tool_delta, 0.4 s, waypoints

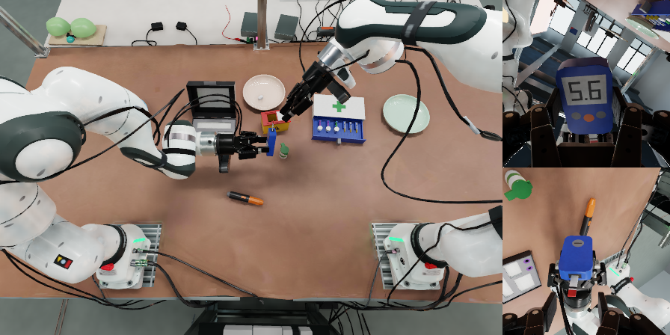R 89 642 398, -62 63 -46, 4 -56 -83, 50. L 34 737 338, 100 0 -2, 1 49 87, 56. Camera 940, -3 95 32, 100 3 0

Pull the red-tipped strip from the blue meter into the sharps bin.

R493495502497500501500 L502506503500500499457
